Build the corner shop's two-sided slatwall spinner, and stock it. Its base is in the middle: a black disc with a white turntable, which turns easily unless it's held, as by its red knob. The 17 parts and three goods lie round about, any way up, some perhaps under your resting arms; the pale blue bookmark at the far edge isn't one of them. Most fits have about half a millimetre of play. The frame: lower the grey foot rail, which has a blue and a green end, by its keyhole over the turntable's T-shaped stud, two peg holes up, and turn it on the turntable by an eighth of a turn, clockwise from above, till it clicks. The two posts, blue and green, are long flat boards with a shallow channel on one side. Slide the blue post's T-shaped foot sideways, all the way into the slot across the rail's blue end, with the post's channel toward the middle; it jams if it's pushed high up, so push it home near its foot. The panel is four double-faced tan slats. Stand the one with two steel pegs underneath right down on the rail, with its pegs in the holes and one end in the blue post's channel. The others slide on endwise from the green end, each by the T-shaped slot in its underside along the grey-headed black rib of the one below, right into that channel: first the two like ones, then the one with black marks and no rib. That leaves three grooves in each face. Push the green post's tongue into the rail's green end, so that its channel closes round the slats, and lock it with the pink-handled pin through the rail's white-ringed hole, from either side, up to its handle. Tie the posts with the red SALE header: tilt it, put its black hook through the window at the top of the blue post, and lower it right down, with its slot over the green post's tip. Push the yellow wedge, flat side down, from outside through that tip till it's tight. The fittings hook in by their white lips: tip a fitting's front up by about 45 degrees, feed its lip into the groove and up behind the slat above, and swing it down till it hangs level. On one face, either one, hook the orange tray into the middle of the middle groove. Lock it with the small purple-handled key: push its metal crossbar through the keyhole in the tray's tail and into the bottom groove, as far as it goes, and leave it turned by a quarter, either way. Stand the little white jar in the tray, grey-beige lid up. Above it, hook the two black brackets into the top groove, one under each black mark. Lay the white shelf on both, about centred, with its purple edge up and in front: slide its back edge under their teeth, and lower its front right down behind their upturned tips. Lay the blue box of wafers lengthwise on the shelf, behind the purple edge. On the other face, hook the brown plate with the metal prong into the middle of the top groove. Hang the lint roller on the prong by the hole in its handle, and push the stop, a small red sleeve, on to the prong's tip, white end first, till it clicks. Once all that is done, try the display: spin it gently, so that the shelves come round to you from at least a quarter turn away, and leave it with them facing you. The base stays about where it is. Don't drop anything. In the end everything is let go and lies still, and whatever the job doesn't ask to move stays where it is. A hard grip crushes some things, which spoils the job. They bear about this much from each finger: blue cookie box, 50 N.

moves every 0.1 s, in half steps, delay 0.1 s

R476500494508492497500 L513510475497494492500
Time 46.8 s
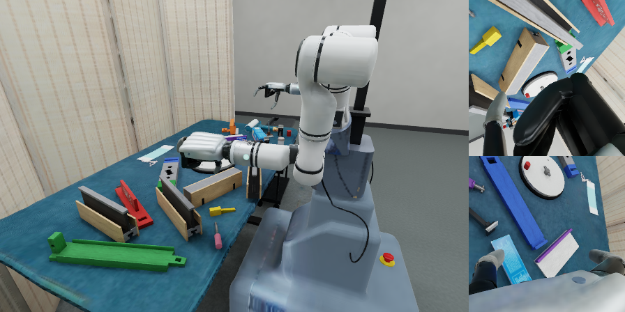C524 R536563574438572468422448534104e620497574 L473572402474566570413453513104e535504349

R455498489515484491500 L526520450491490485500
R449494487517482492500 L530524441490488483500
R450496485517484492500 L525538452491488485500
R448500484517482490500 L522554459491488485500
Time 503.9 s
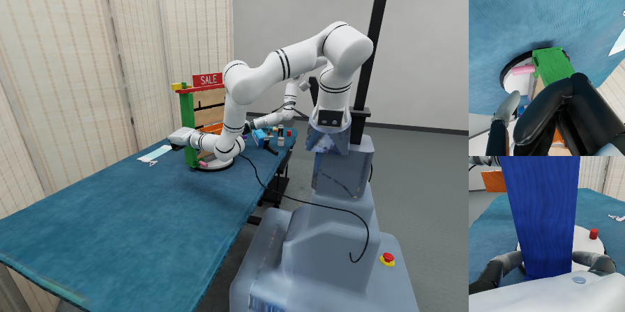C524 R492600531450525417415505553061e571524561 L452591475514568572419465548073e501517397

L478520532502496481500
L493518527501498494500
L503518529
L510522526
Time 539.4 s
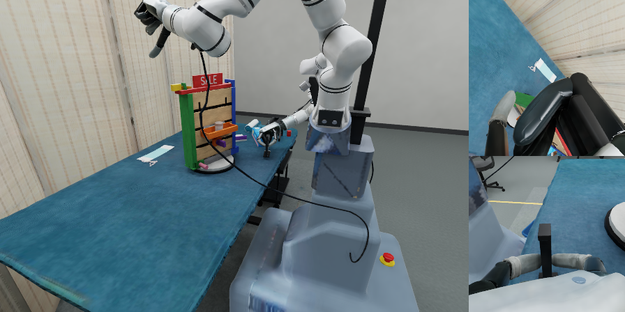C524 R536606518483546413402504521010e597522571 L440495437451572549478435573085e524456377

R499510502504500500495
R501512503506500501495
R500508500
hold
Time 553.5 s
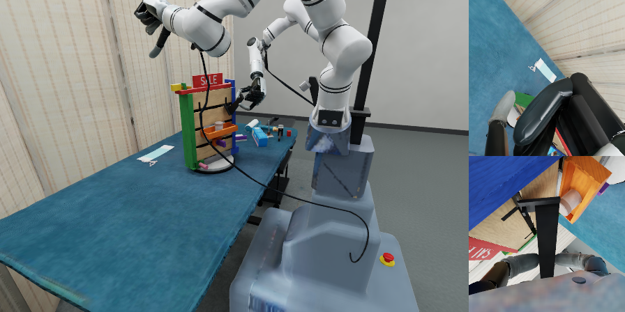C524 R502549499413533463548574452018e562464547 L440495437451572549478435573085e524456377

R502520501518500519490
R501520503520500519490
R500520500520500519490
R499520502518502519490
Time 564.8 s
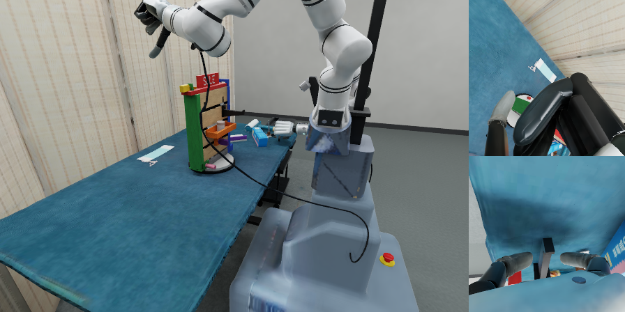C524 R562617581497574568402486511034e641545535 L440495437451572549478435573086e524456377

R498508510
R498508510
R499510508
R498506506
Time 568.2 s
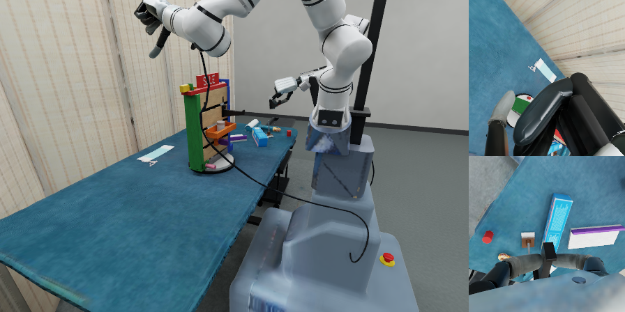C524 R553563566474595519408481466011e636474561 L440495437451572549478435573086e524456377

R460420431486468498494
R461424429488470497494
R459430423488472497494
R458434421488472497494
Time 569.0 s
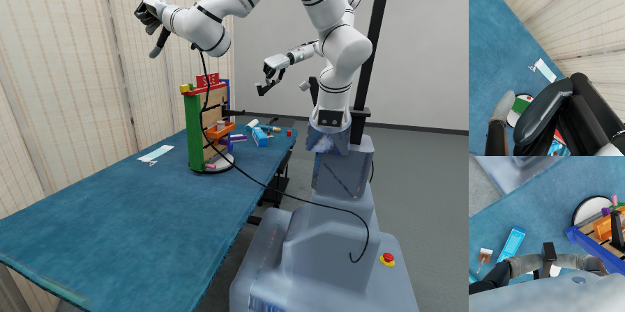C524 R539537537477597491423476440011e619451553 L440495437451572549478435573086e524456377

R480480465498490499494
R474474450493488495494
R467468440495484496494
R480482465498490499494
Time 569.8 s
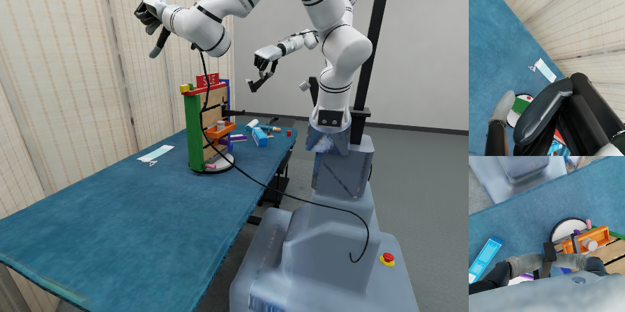C524 R529528519485597480432476431011e615449551 L440495437451572549478435573086e524456377

R478488465500490500494
R469488450496490494494
R464482437495486496494
R477490462498492499494
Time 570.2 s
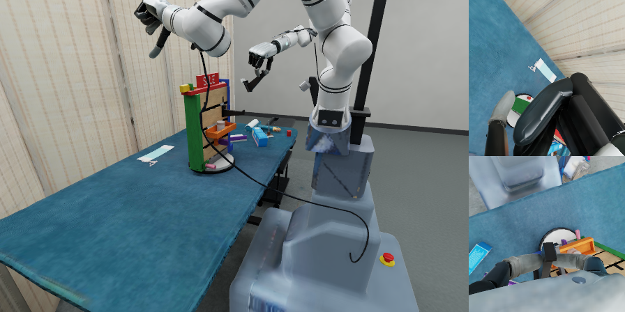C524 R523525509490597476436475428011e612452555 L440495437451572549478435573086e524456377

R477492462499492497494
R468494447496490494494
R462492438497488497494
R476496464499492497494
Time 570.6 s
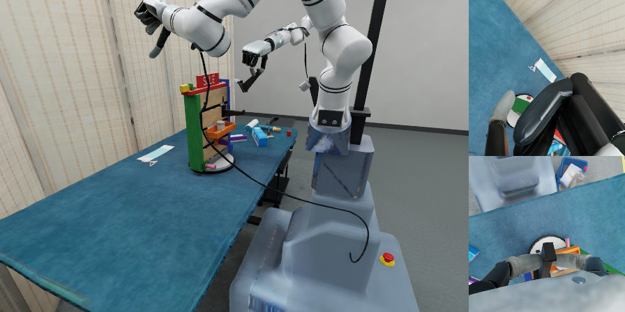C524 R518523500495596473439475424011e605456560 L440495437451572549478435573086e524456377

R476502464499492497494
R468506449496492494494
R462506436497490492494
R476504464500492496494
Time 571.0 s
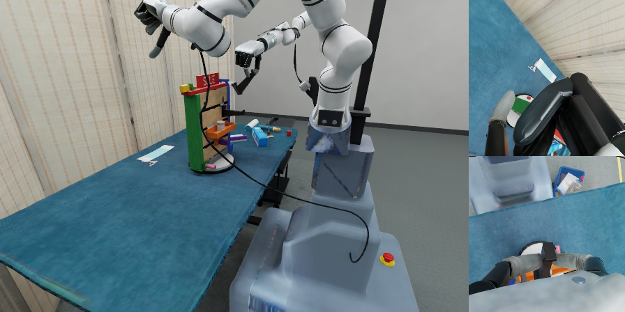C524 R512524490501595470443476422011e594459562 L440495437451572549478435573086e524456377

R475512467500492496494
R465522454497492492494
R461526444495490491494
R477516468498494495494
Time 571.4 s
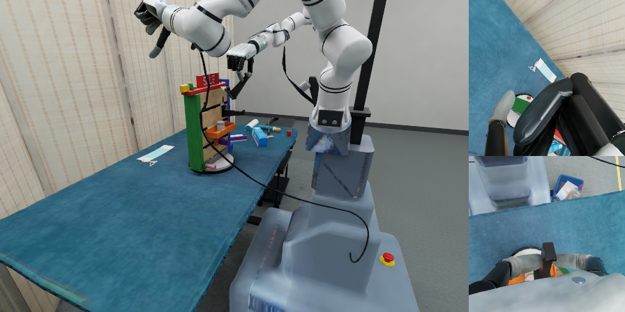C524 R505527481507595468446477419011e581463560 L440495437451572549478435573086e524456377

R478528475499496493494
R470544469498494490494
R467552466497492488494
R481530479499494493494
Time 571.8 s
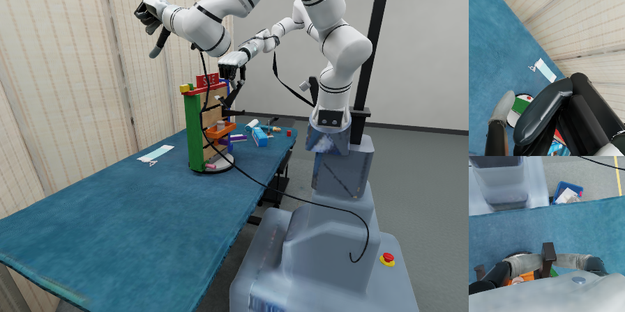C524 R499534475514593467448479418011e570467557 L440495437451572549478435573086e524456377

R484528491500496496494
R482532497
R482536501500498496494
R486528498498498495494
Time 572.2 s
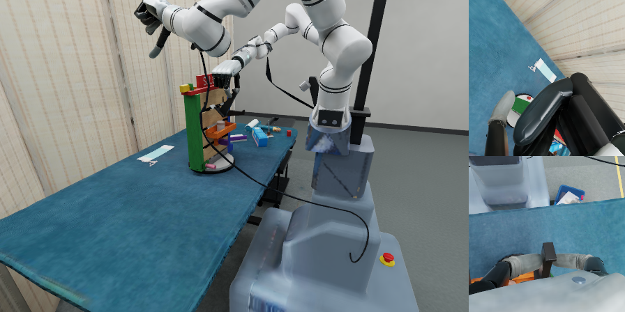C524 R495540473519592467449480417011e563472554 L440495437451572549478435573086e524456377

R490518498
R491510501
R489504504
R487502505
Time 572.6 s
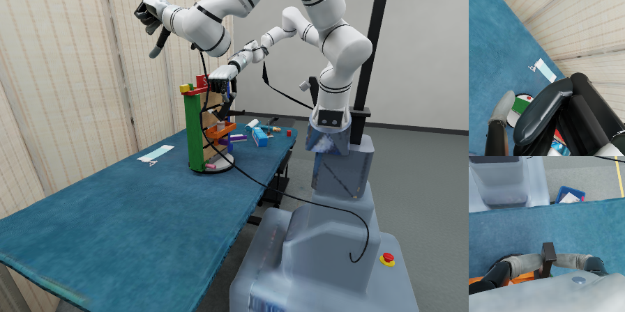C524 R493544474520592466449480417011e559475553 L440495437451572549478435573086e524456377

R489502504
R489502504
R489504504
R492502503
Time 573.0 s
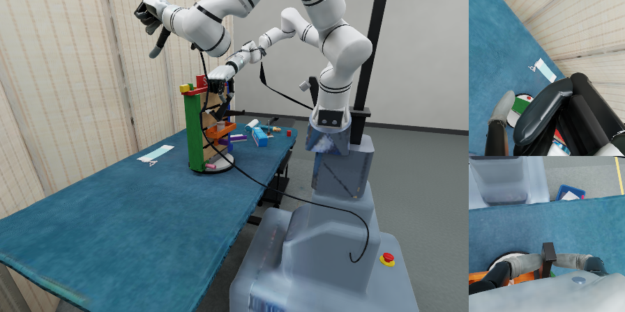C524 R490544475520592466448480417011e558476552 L440495437451572549478435573086e524456377

hold
hold
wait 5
R502500496503500497494
R503498493507500494494
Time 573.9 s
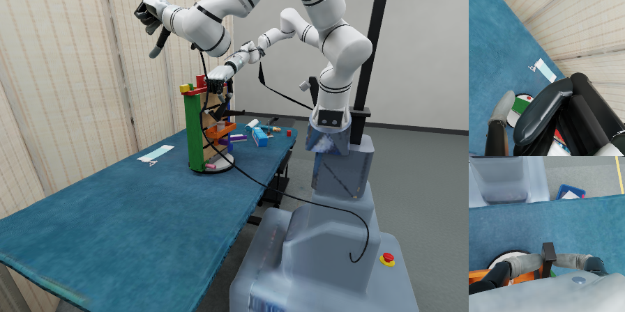C524 R490545475521592466449481416011e558476551 L440495437451572549478435573086e524456377

R500496496
R497498501
R498500506
R498498504
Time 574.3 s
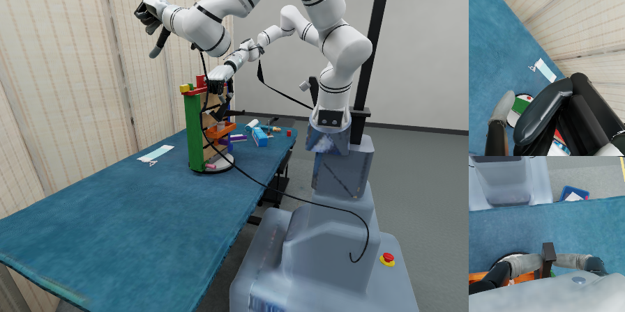C524 R490544474523592469449484416011e557474549 L440495437451572549478435573086e524456377

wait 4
R499500502
R497502501500502500494
R491502505
R486500507
R483498508
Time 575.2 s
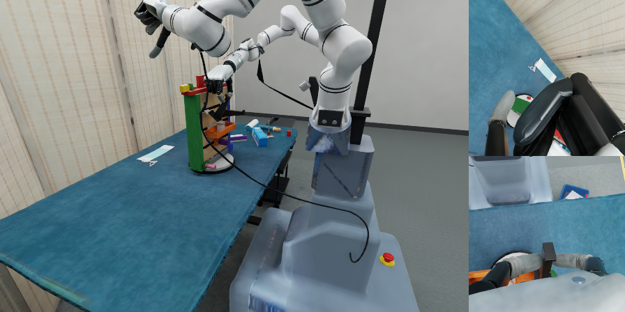C524 R489544475522592469448484416011e557474549 L440495437451572549478435573086e524456377

R485496504
R487494505
R488492503
R491498501504500506494
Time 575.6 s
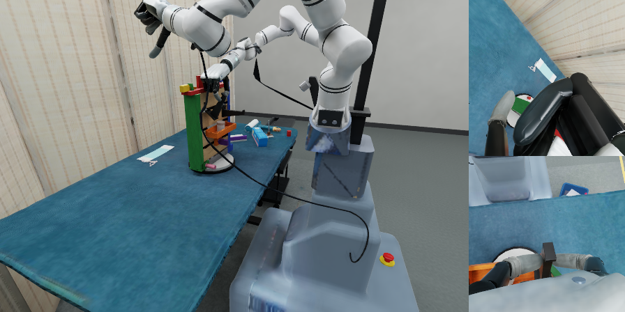C524 R486543477522592468447484416011e556474548 L440495437451572549478435573086e524456377

R496504500507500509494
R503506499506500511494
R503508499506500516494
R504510495504500515494
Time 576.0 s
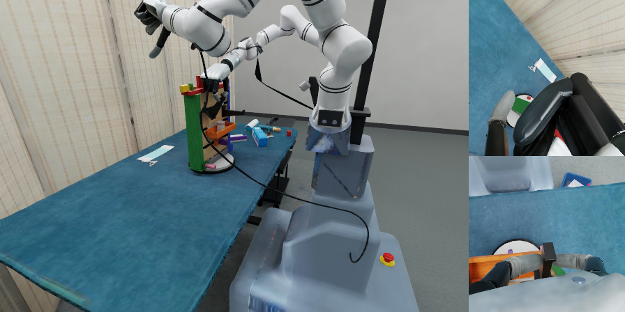C524 R485544477515595474449484415011e557474549 L440495437451572549478435573086e524456377

R504510495505502513494
R504510495507502514494
R506510496507502514494
R503506497503502508494
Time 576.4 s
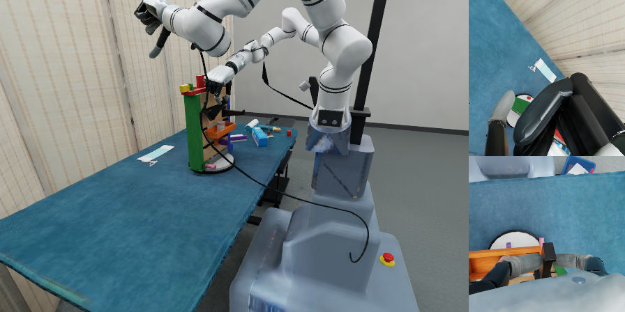C524 R486547477504598479451483414011e559476553 L440495437451572549478435573086e524456377

hold
hold
hold
hold
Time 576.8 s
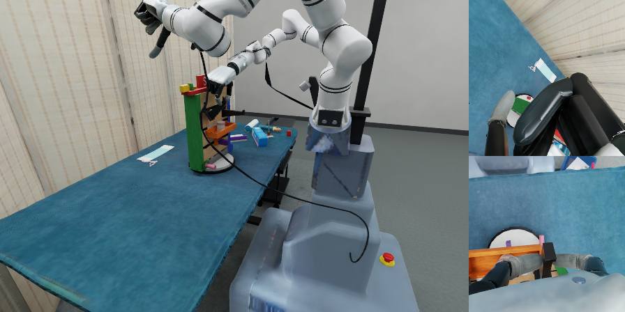C524 R486547477501598480451483414011e560478555 L440495437451572549478435573086e524456377

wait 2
R501508498505500509494
R502516496511502520494
R504518495512502523494
R506518496511502520494
R503518497510502522494
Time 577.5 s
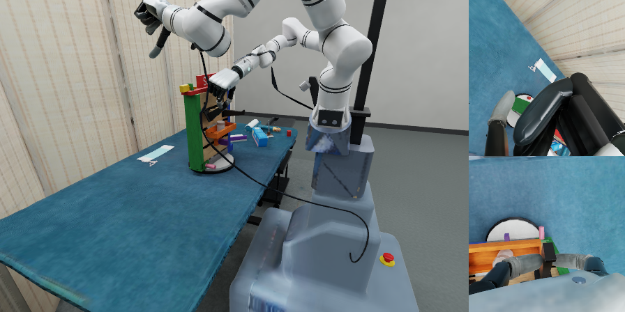C524 R487550476488598488453484413011e562487559 L440495437451572549478435573086e524456377

R502520496510500522494
R502520496510500522494
R501520498511502524494
R501520498509502524494
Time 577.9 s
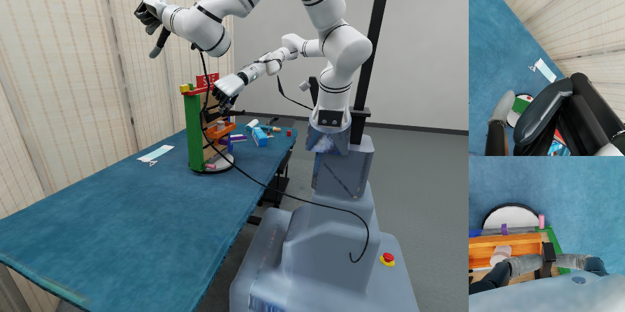C524 R487555476471596497456484412011e564502563 L440495437451572549478435573086e524456377

R500520500510500522494
R499518502509500519494
R498516499508502517494e526572490
R498510499504502511494e520556489
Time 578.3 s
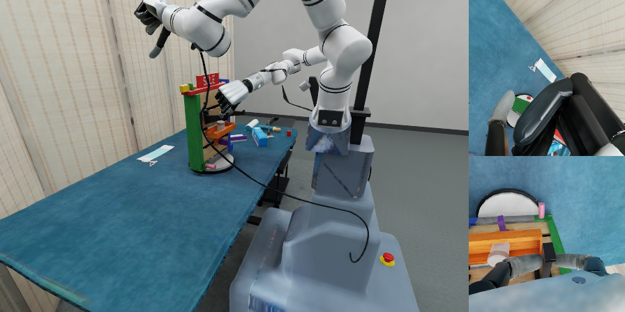C524 R487559476456589505459484410011e569517562 L440495437451572549478435573086e524456377

R501508498499502506494
R497510501506500511494
R498514499506500511494
R499514502506500511494e528550486
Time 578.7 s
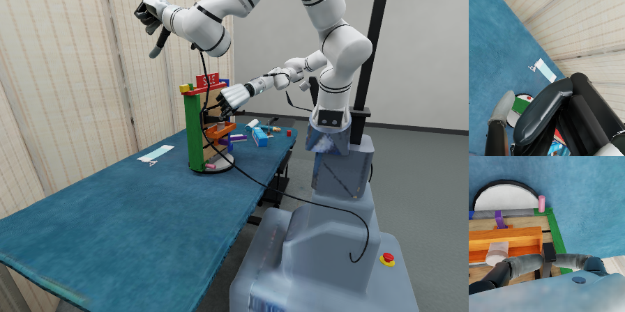C524 R486561476449586508460484410011e572527560 L440495437451572549478435573086e524456377

R499510502503500508494e520536489
R500504500
hold
hold
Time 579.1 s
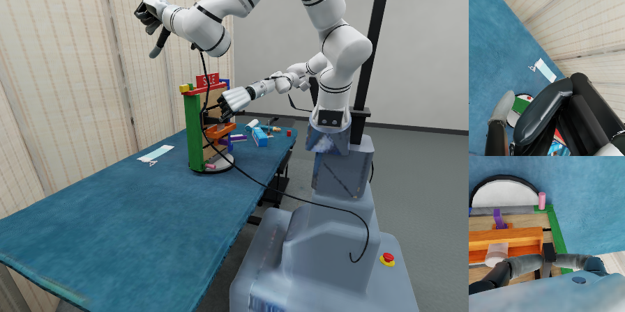C524 R486562476445583509460484410011e575532559 L440495437451572549478435573086e524456377

R500500500500500500524
R500500500500500500524
R500500500500500500514
R500500500500500500505
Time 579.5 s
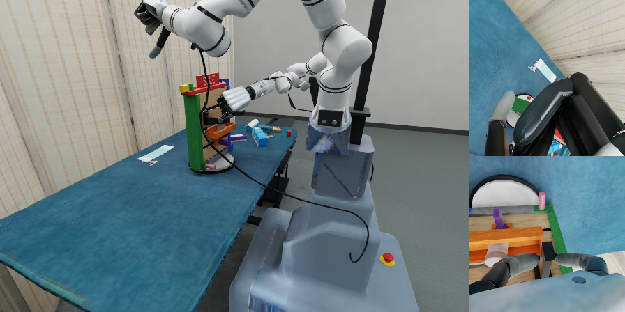C524 R486562476445583509460484410022e575532559 L440495437451572549478435573086e524456377

hold
hold
R517476496
R533452495
R547464496498496495500
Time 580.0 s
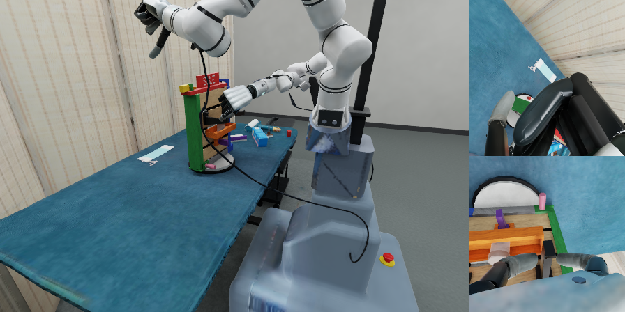C524 R488559476446583509460484410023e576531560 L440495437451572549478435573086e524456377

R554490501498494490500e524492519
R555522509496494485500e537498520
R556540507492494479500
R557548509495492481500
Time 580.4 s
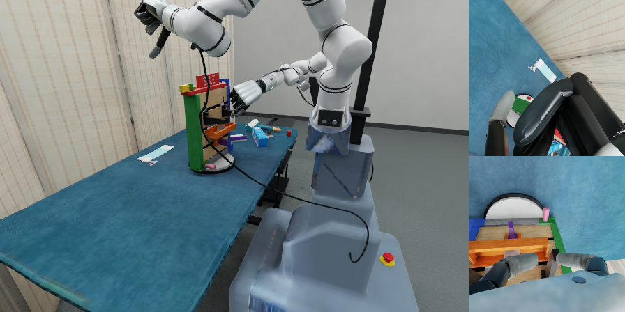C524 R499559476452588505463484409023e580528564 L440495437451572549478435573086e524456377

R537530505497494488500
R539526506494494489500
R553530510490494483500
R564536514490496478500
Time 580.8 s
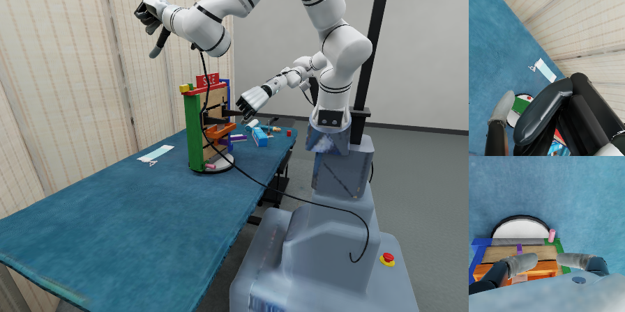C524 R509566477461592498466484407023e585524568 L440495437451572549478435573087e524456377

R542522509495498487500
R544516508490498487500
R559516510486498481500
R566520513485498478500
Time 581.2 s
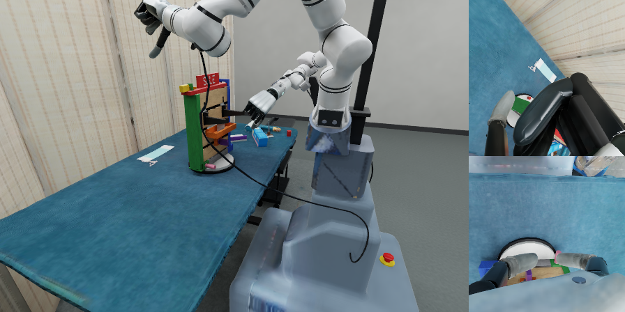C524 R519570479473596491466482408023e592519571 L440495437451572549478435573087e524456377

R568512514483500479500
R569506517479504478500
R555502513484504482500
R555492515479506482500
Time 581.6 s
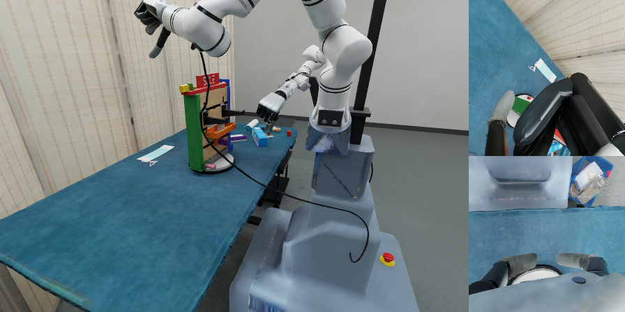C524 R533573482487597479462476411023e599511575 L440495437451572549478435573087e524456377

R561482520472510479500
R539490517484506487500e522464505
R526482520485510489500e523466501
R533466525474516484500
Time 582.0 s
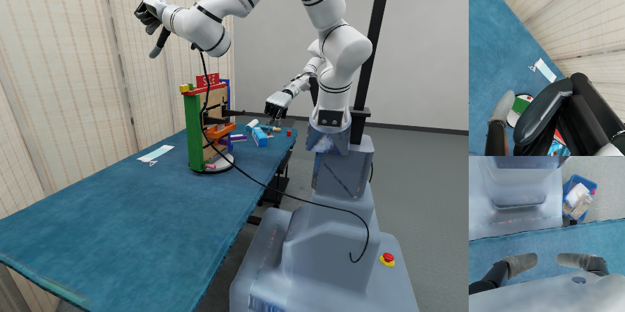C524 R542570485496594465454468417023e607504576 L440495437451572549478435573087e524456377

R524456536471522487500
R509452545473526493500
R490450554475530498500
R476448561478532501500
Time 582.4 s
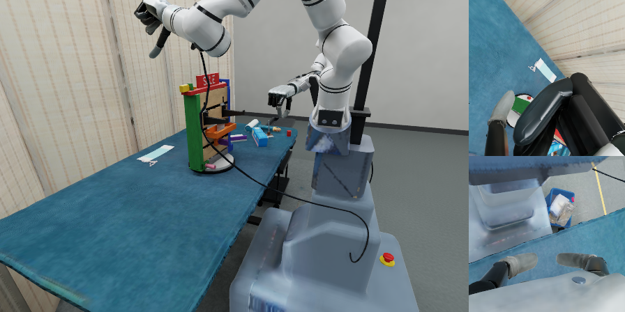C524 R546561492496585448439456434023e616497575 L440495437451572549478435573087e524456377

R461446570482534505500
R452446575485536509500
R454458567489530510500
R458468558493524510500
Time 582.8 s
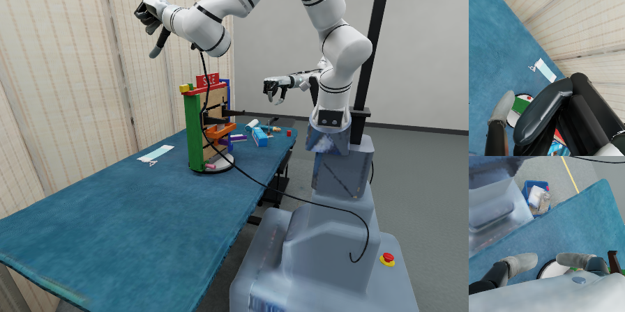C524 R538550506479577440428446456023e624494572 L440495437451572549478435573087e524456377

R457470553496522509500
R472478534498514506500
R472482534497514507500
R462478547498520510500
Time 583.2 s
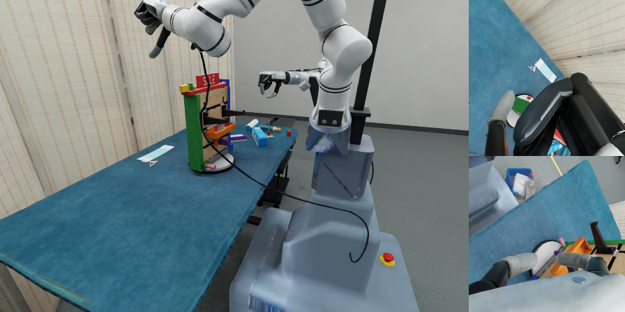C524 R531545515467574441426441467023e627494571 L440495437451572549478435573087e524456377

R457474555498522510500e502508501
R474482535498514506500e497500501
R472482534498514506500
R461480544499518508500
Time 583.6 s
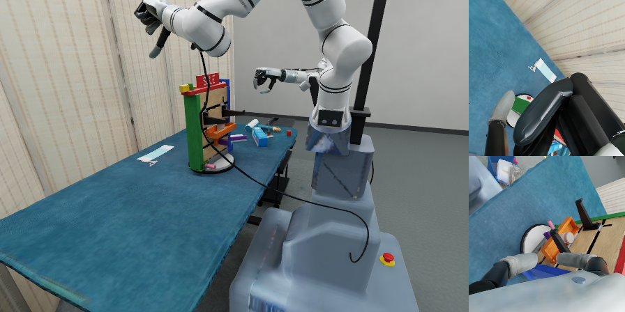C524 R524541524456571445426436477023e628496571 L440495437451572549478435573087e524456377

R456476553500520511500
R472486536499514506500
R472486534500514504500
R461484546499520506500
